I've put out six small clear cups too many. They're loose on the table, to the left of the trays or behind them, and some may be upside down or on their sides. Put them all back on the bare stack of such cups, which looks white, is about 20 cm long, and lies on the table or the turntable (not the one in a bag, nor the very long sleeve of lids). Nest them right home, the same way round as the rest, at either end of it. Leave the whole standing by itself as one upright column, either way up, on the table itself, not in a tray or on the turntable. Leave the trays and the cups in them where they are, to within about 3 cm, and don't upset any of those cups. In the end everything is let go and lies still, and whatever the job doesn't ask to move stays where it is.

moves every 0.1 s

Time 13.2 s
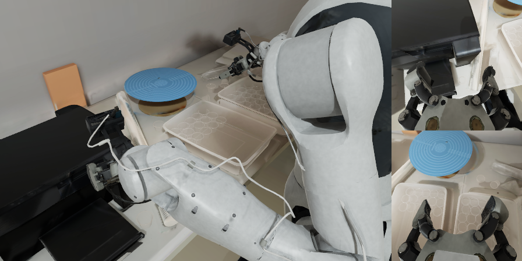C537 R527621506432556547556500583121e631618440 L453619374454560566582500557121e553606304

R502504510499501498486 L508500501503502500485
R504507520497501496486 L516499502506504499485
R507506531497501495478 L523500502509506498474
R508504536497502495485 L525499504510507498482
R508503536497503495491 L524502503509506497490
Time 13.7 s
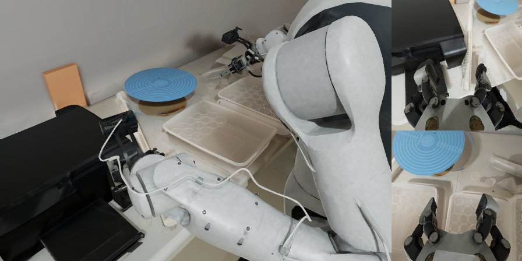C537 R530625518438564544558500582095e627617448 L462618377462550578587491548091e560603302

R507503536497502495485 L524501506510506497482
R507504537496502494486 L524500508510506497483e513488488
R508504536496502494492 L523500508509506497490e509486484
R507505535497502495485e496487531 L525501510509507496482
R508509536496502495486e498485531 L525500512510507495484
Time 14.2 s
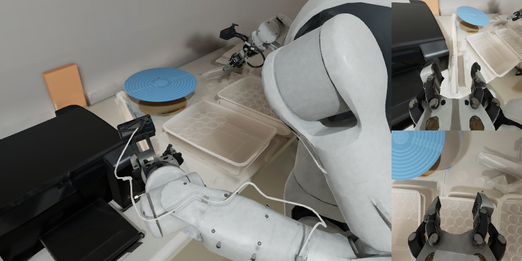C537 R533629535446573541560500580073e622612461 L474617382474536590591479535064e565599298

R508510534496502494491 L523499513510506496490e503491489
R507512531496502494485 L521499514510506496482e499490485
R505515530496502494486 L523501515509507495483
R506517529496502494491 L522500515509507495490
R505519527497501495500e494484522 L521498516509507495482e492495490
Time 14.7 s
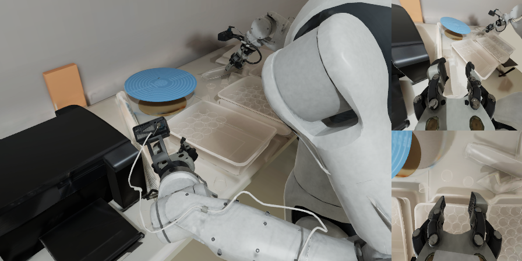C537 R536637550455582536563500578055e617606472 L485615389487520597593467519040e565597295

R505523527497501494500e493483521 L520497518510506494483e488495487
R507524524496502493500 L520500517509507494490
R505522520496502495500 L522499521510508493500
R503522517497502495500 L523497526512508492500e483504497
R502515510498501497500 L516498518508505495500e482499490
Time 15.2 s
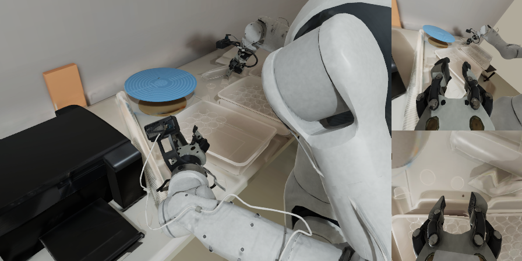C537 R539649561464588532565498576054e611600480 L494613400500502600589455501027e559597292

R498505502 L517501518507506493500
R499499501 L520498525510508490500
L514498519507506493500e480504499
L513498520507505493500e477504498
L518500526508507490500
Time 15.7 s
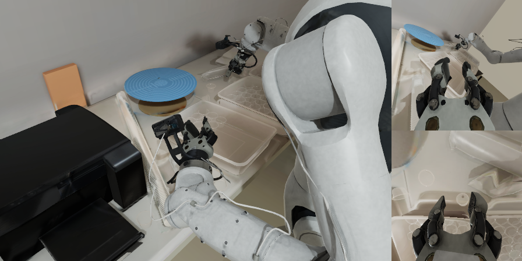C537 R539650561464588532565499576054e611599480 L502613410509487599581444485027e550599292

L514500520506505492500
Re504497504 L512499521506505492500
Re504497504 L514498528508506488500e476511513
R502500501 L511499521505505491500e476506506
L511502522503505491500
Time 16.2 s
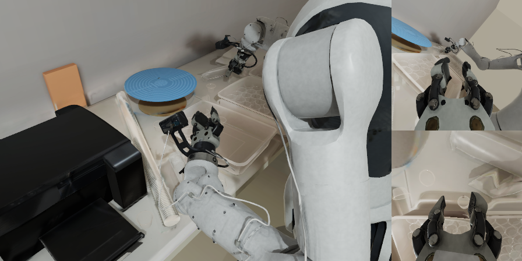C537 R539650561464588532565499576054e611598481 L508612420514475596570434473027e542604297

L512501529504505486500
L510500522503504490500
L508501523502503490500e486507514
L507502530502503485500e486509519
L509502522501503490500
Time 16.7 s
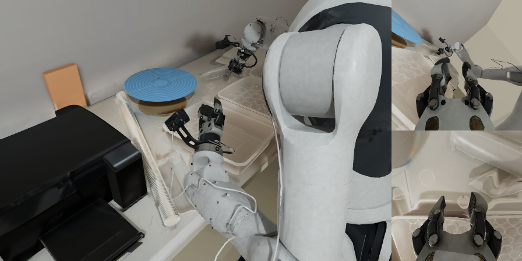C537 R539650561464588532565499576054e612598481 L512613433513467594551421466027e537608306

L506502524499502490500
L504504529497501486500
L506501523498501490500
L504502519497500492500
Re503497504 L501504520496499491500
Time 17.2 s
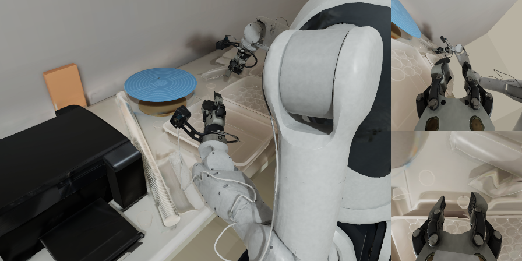C537 R539650561464588532565499576054e612598481 L513615444508470595536412469027e537611314

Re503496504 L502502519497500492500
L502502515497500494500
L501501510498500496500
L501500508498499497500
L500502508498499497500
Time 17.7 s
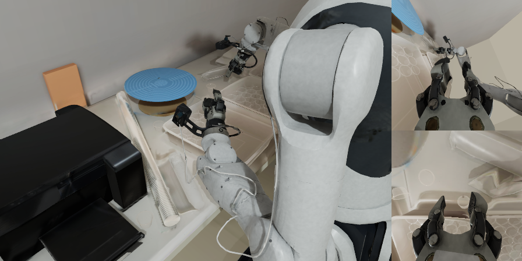C537 R539650561464588532565499576054e613598482 L513616452503475597527407475027e538613318

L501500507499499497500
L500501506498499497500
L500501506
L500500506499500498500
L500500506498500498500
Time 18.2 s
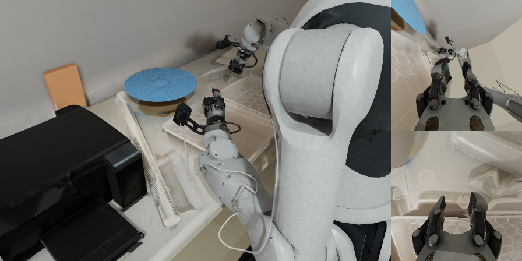C537 R539650561464588532565499576054e613598482 L513617455501478598523405478027e539613320

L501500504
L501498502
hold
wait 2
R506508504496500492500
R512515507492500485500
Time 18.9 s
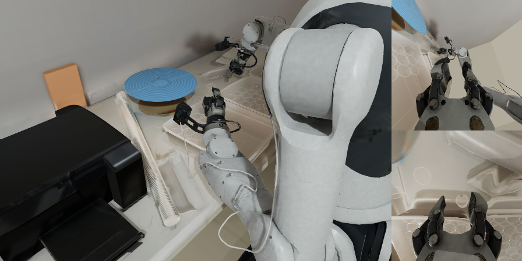C537 R541653562471591528565497576054e610595483 L513617455501478598523405479027e539613320

R510515507492500485493
R507513505494501489493
R505510503496501492495
R503509500497500495500
R501508498498499497500
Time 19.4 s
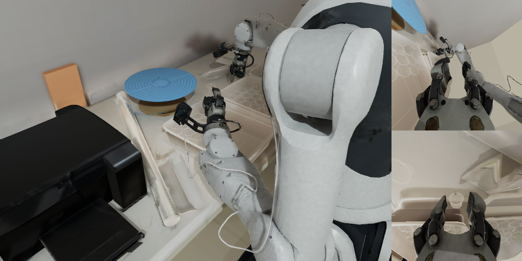C537 R544659564486597521565493576048e598586488 L513617455501478598523405479027e539613320

R501509498499500497500
R500508498
R501506497499500498500
R503506497498499497500e494495501
R502506497499499497500
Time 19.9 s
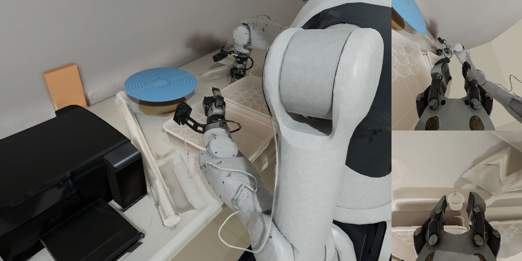C537 R546662563491598519564492576048e594583488 L513617455501478598523405479027e539613320

R501503498
R500502498
R500502498
R501502498
R501501499
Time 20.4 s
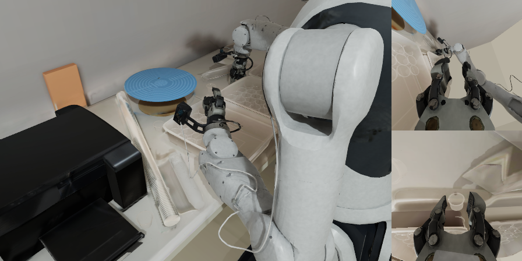C537 R545663563491598519564491576048e594583488 L513617455501478598523405479027e539613320

hold
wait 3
R503501497498500498500
R505501495497500497500
R504500495497500496500
R504500495497500496500
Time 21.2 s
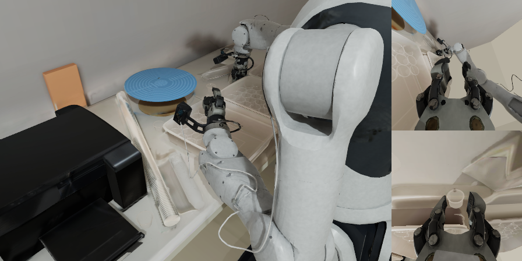C537 R548663562495599516564491576048e592581488 L513617455501478598523405479027e539613320

R503500495497500497500
R503500497
R502500498499500499475
R501501499500501500475
R500501499500501500485
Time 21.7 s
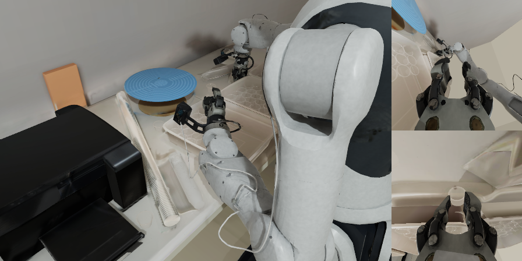C537 R549663560498599513564491576030e591580489 L513617455501478598523405479027e539613320

R500501499500500500494
R501501499500500500494
R500501499500500500494
R500499501500500500504
R498496502
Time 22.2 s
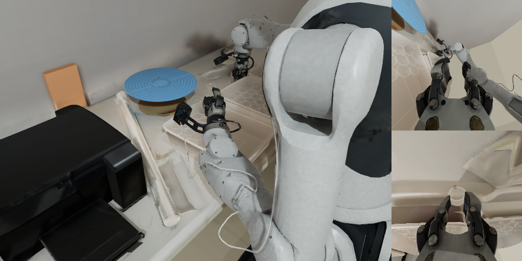C537 R549663561498599513564491576030e592581489 L513617455501478598523405479027e539613320

R492492505502500503500
R489491507504499506500e510508500
R490483506504500506500
R493475505504500504500
R487475497500498506500 L504500496499502498500
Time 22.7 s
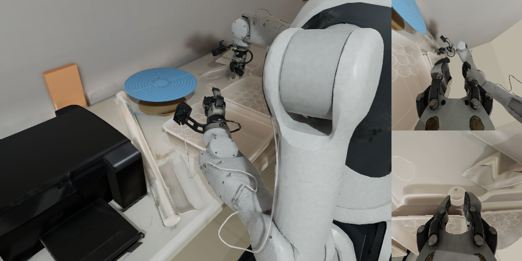C537 R544654563490598518564492577030e596584489 L514617455501478598522405479027e539613320

R486480489496497508500 L508500492498506496500
R484482482494496509500 L512501488497508495500
R483481478494496510500 L512501487497509494500
R482481476494496510500 L513500486497510494500
R484483474493496510500 L513500486496509495500
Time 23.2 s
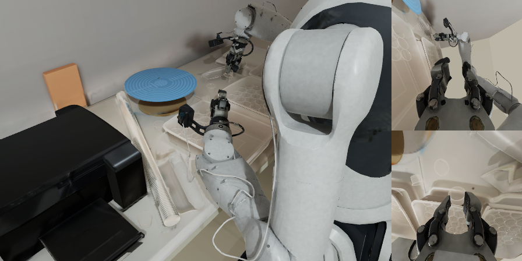C537 R535643552473596506558511581030e601588488 L520616450514482597508402481027e536611314

R485484471493496510500e519506500 L513500486496509495500
R487485471493496510500e522505502 L513500486497510494500
R492489471494495508500 L512500486497509494500
R491490468493495509500 L512501486496509495500
R490489467492496510500 L512500486496510495500
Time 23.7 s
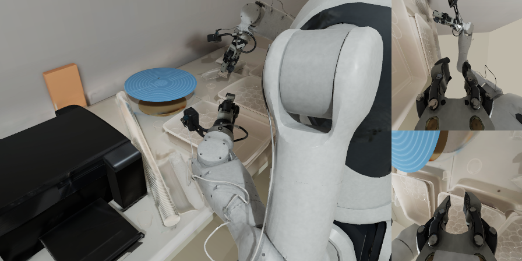C537 R528636538457590492548530582030e609591487 L526616444528485595495401486027e532609309

R493490468493497509500 L510500488497508496500
R494491466493496509500 L507500491498506497500e500498496
R494491465492496510500e523504498 L507501492498505497500e501499497
R495491466492496509500e525502499 L502500495499502498500
R499494466493496508500 L500500498
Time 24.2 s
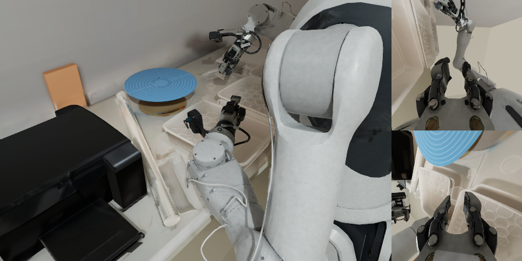C537 R524629519441577475534551579030e620594485 L530616440537486592487401491027e531608307

R497494464492496509500
R498493464492496509500
R498492464492496509500e523500497
R498492463491496509500e525496499
R503496464492496507500
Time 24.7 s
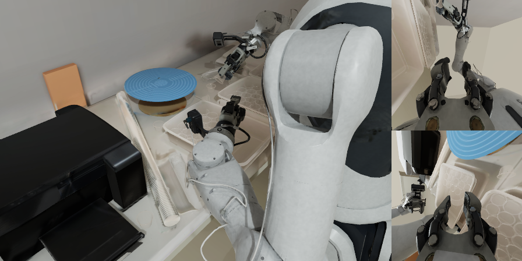C537 R522624501431561460518567572030e629597481 L530616439537487592487401491027e531608307

R502496462492496508500
R502493464491496509500
R503492463491496509500e520500494
R504492464491496509500e522497495
R508495463491496507500
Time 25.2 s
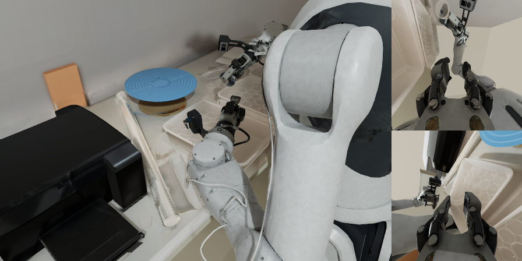C537 R523619485426543449502578562030e637598477 L530616439537487592488401491027e531608307

R508494463490496507500
R508491464491496508500
R508490465491497508500
R511489466490497508500
R512489471490497507500e515500489
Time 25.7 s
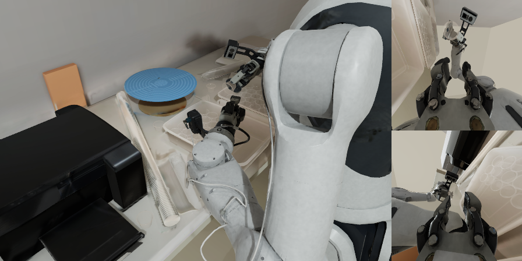C537 R528614465425521437485587547030e644602469 L530616439537487592488401491027e531608307

R510491476492497506500e512499493
R509495480494497504500
R506497486496498502500
R505496490497499502500
R506494491497499503500
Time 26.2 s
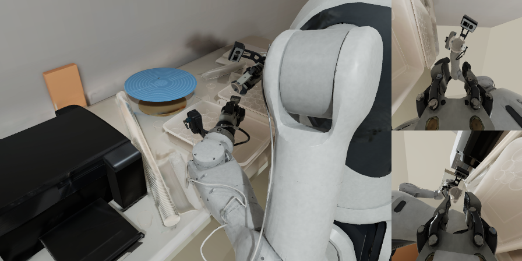C537 R531611458427511433478590539030e648601467 L530616439537487592488401491027e531608307

R505495492497499502500
R504496494497500502500
R504496495497500502500
R503497495
R503497495498499501500
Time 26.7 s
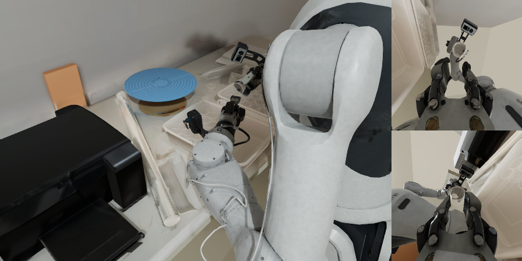C537 R533609455427506432475590535030e650601465 L530616439537487592488401491027e531608307

R503497496
R503497496498500501500
R502498497
Re502497503
Re501497503
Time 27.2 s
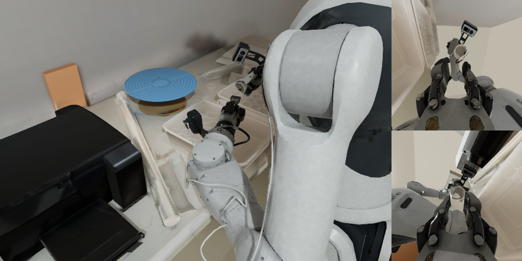C537 R534609454427504432474591533030e651601465 L530616439537487592488401491027e531608307

hold
hold
hold
L498499509
L496498518
L498497514
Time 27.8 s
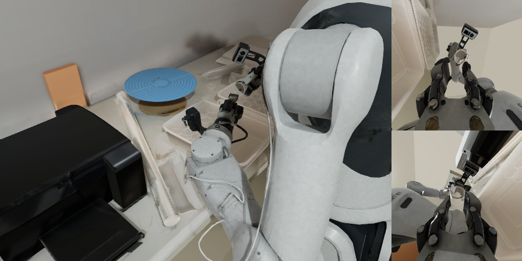C537 R534609454427504432474591533030e651601465 L529616442537487592488401491027e530609310

L503498512
L507499513
L507497514
L505498510
L505499508
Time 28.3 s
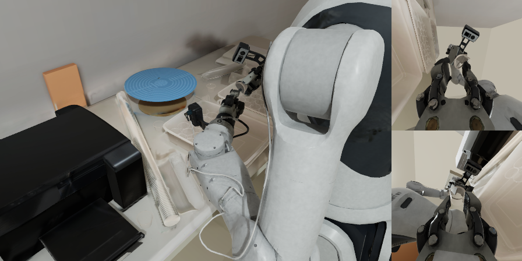C537 R534608454427504432474591533030e651601465 L531615448537487592488401491027e530611314

L505499507
L505499506
L505499506
L504499504
L504499504
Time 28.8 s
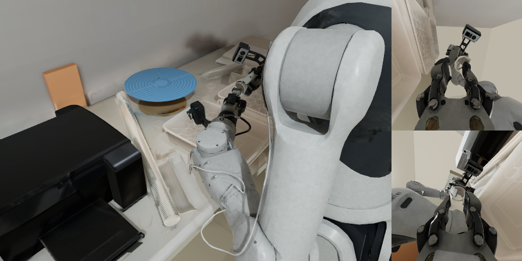C537 R534608454427504432474591533030e651601465 L532615450537487592488401491027e531612316

L504499505
L504499505
L503499503500501499473
L502500502500500499473
L502499501501500500486
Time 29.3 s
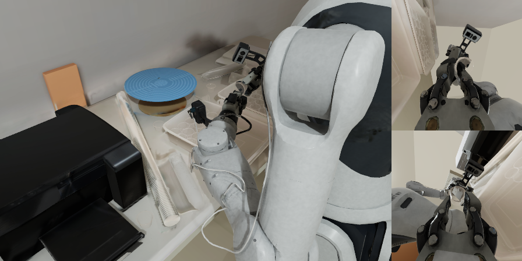C537 R534608454427504432474591533030e651601465 L533615451537487592487401491003e531612317

L502499501
L502499501
L502499501
L502499501
L502499501
L502499501
L502499501
R500499500500500500523 L502499500
R500499500500500500523 L502499500
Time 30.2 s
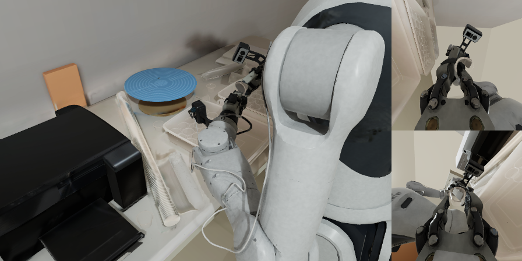C537 R534608454427504432474591533042e651601465 L533615452537487592488401491002e531612317

R500500501500500500516
hold
R503501504 L499499498
R505500506 L497499496
R511501514 L490500488
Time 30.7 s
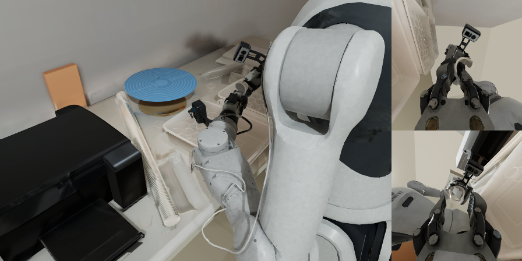C537 R536608455427503431474591532052e652599466 L533615450537486592487401490002e531612316

R515501520 L484501482
R512505528503504495496 L479503485494500504499
R508507532506508490500e514479513 L476503490489499508499
R503509536507509488493e512479514 L471500498488499510499
R500511535507509487495 L470501503488499511499
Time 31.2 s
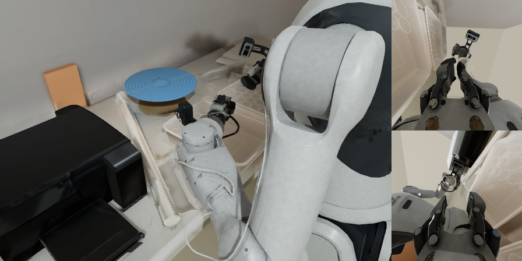C537 R540611470422518440490591540046e657592470 L522617446538504593497400506002e524609312

R498507526505507491500 L477499503492500508499
R497506527505507492494 L478500505492500508499
R495510532506508489494 L474504507489499510499
R496507527506507492500 L478500506492499508499e485498511
R496507526506507492495 L479501507492500508499e485498513
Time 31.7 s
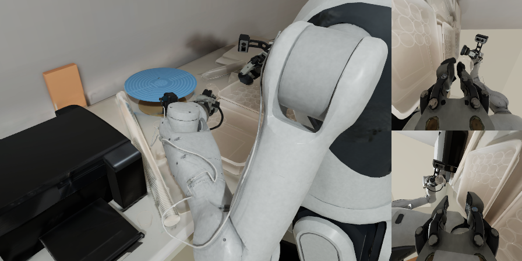C537 R538616483420536453511587548039e656588475 L511618448535526590512403523002e514607316

R495511532506508489495 L476504510489500509499
R495507526505506492500 L479501509492499507499
R494508526505507492495 L480503508492500507499
R493512531506509489495 L476508508488500509499
R495507525505506492500 L479504508491499508499
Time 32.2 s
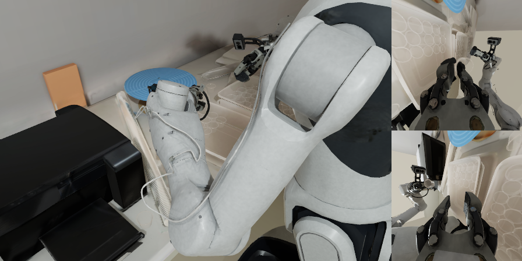C537 R535621497423554467533579552031e653585480 L500621453529546584524412540002e503604324

R494507525505506492494 L480504509491500508499
R493512532506509488495 L477509509488500509499
R494507525505507492500 L480503508492500507499
R493506524505506493500 L482505509492500507499
R492513530506508489500e479506507 L478510510488499509499
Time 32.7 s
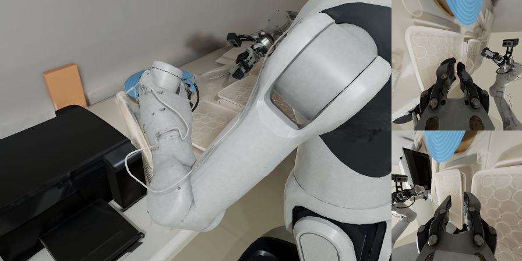C537 R533627511431570483553566553027e646585484 L490625456521564574536425555002e494599333

R492508523505506492500e481506505 L482505509491500507499
R491507523504507493500 L482506509491500508499
R493512530506509489500 L478512509488499509499
R493509523505506492500 L484507509492500507499
R492508522504506492500 L483509509491500507499
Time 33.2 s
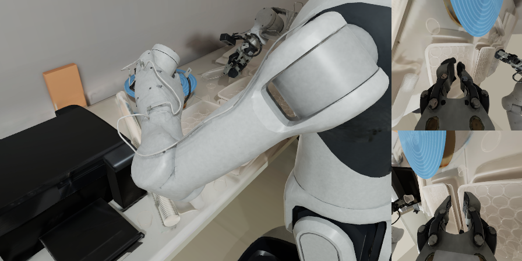C537 R530632522440580496568553551027e637587487 L482628461512577563544439566002e488592343

R493514529505509489500 L479514508488500509499
R492509522504506492500 L483509508491500507499e497490523
R492509522505506492500 L484511507491499507499e499491523
R493514529506508489500 L482516508489499508499
R493511521504506492500 L485511507491500507499
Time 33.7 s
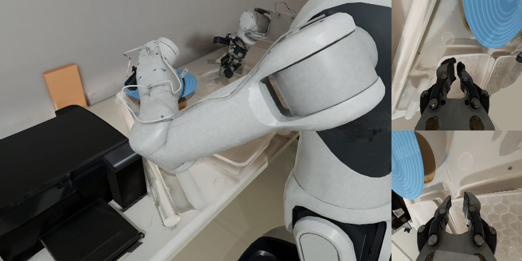C537 R527640536458590512584533544027e623586490 L472636464499589546552461576002e485585357

R494509518504506494500 L487510505492499506499
R496511519504506493500 L487512504492499506499
R495511517503505493500 L489512504493500506499
R495508514503504494500 L491509503494500505499
R497505509502503496500 L495506501496499503499
